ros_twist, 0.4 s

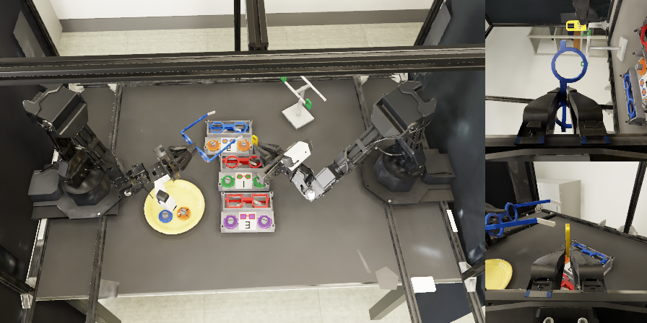R 30 -38 171, 75 66 -2, 66 -75 -4, 4. L 20 137 186, 45 -88 15, 9 -12 -99, 7. Camera -628 38 1175, 52 -3 -86, -5 -100 0

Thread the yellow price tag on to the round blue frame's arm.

right_twist: {linear: {x: 0.036, y: 0.006, z: 0.000}, angular: {x: 0.00, y: -0.01, z: -0.05}}
right_gripper: {position: 0.000}
left_twist: {linear: {x: 0.002, y: -0.001, z: -0.004}, angular: {x: 0.02, y: 0.00, z: 0.01}}
left_gripper: {position: 0.000}
